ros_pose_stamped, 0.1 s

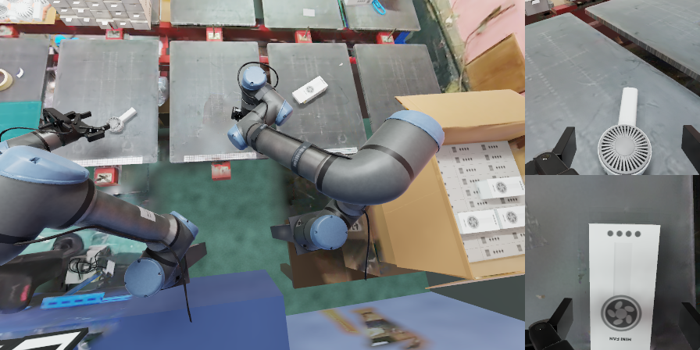R 516 -134 79, 0 0 -100, -28 -96 -1, 88. L 620 456 100, 59 -59 -55, -71 -70 0, 88. Camera 79 3 986, 21 -15 -97, -22 -97 11
right_pose: {position: {x: 0.5159, y: -0.1336, z: 0.0792}, orientation: {x: -0.990, y: 0.143, z: -0.001, w: 0.003}}
right_gripper: {position: 0.0876}
left_pose: {position: {x: 0.6204, y: 0.4559, z: 0.0999}, orientation: {x: 0.813, y: -0.339, z: 0.438, w: 0.183}}
left_gripper: {position: 0.0876}

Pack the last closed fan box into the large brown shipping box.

right_pose: {position: {x: 0.5143, y: -0.1311, z: 0.0752}, orientation: {x: -0.990, y: 0.142, z: -0.001, w: 0.002}}
left_pose: {position: {x: 0.6203, y: 0.4560, z: 0.1001}, orientation: {x: 0.813, y: -0.339, z: 0.438, w: 0.183}}
